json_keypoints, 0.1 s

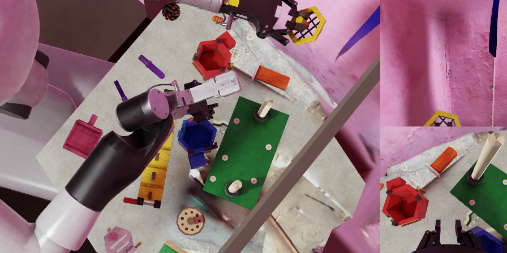R 416 82 92, 42 41 -81, 58 -81 -11, 25. L 533 187 397, 99 2 -10, 2 -100 -1, 13. Camera 459 -202 1343, -5 17 -98, 96 29 0
{"right": {"points": [366.3, 33.3, 189.5, 403.1, 99.9, 94.1, 429.1, 63.9, 89.4]}, "left": {"points": [414.1, 184.6, 409.5, 533.8, 170.8, 397.3, 533.1, 203.6, 397.7]}}

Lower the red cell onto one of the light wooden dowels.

{"right": {"points": [345.9, 67.5, 183.5, 390.7, 129.5, 88.3, 414.4, 90.8, 85.1]}, "left": {"points": [414.0, 184.7, 409.7, 533.5, 177.2, 397.3, 533.1, 197.2, 397.6]}}
